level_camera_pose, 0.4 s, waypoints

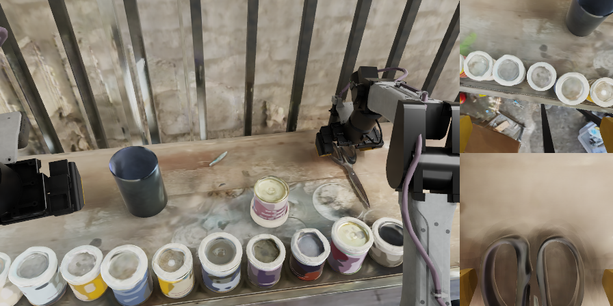R 289 661 688, -4 95 32, 99 -1 16, 93. L -258 375 288, -13 88 45, 96 0 27, 94. Camera 679, 0 70 71, 100 0 0
R572665422496595532599499516093 L436594322487588545596500527094

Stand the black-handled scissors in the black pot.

R571666422495595531599500516094
